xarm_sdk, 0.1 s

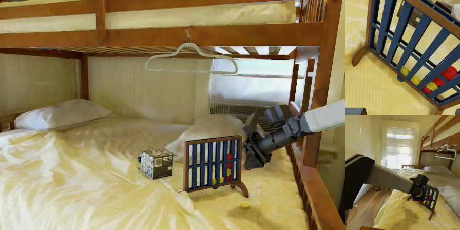R 471 -145 160, 80 4 -60, 26 -92 29, 28. Camera 106 600 482, 70 -69 -19, -70 -72 3
arm.set_servo_cartesian([470.7, -145.0, 159.8, 154.3, -48.4, 35.5])
arm.set_gripper_position(321)

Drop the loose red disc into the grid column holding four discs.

arm.set_servo_cartesian([481.7, -155.1, 211.2, 148.8, -63.5, 29.7])
arm.set_gripper_position(250)
